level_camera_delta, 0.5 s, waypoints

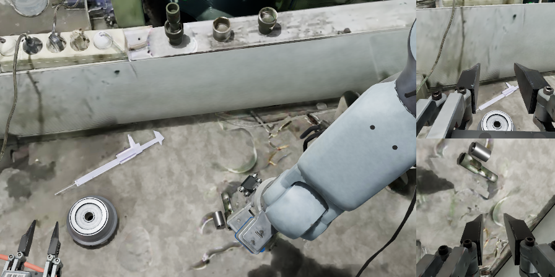R 82 1057 286, -16 94 32, -71 -33 62, 23. L -268 913 191, 8 21 97, 100 -1 -8, 36. Camera 1201, 0 93 36, 100 0 0

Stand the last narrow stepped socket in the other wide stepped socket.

R465537503499462483499 L498499501500500500501
